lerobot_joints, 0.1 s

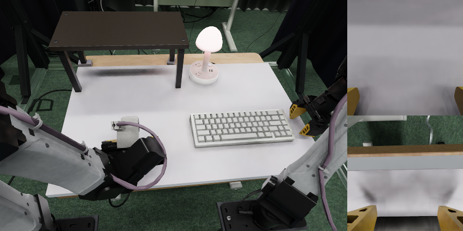R joints -46 122 85 -65 -9 43, 258 -476 20, -2 27 -96, -100 0 2, 59. L joints -64 91 18 18 -46 -49, 227 64 26, 83 -5 -55, -1 -100 7, 93. Camera -86 13 558, 60 -12 -79, -11 -99 6
{"right_j1.pos": -46.1, "right_j2.pos": 121.8, "right_j3.pos": 84.7, "right_j4.pos": -65.0, "right_j5.pos": -9.4, "right_j6.pos": 43.4, "right_grip.pos": 63, "left_j1.pos": -64.0, "left_j2.pos": 90.5, "left_j3.pos": 18.4, "left_j4.pos": 18.3, "left_j5.pos": -46.5, "left_j6.pos": -49.3, "left_grip.pos": 99}

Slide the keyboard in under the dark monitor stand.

{"right_j1.pos": -46.5, "right_j2.pos": 122.0, "right_j3.pos": 84.9, "right_j4.pos": -64.8, "right_j5.pos": -10.8, "right_j6.pos": 43.5, "right_grip.pos": 64, "left_j1.pos": -63.0, "left_j2.pos": 92.8, "left_j3.pos": 17.3, "left_j4.pos": 18.8, "left_j5.pos": -48.0, "left_j6.pos": -48.6, "left_grip.pos": 100}
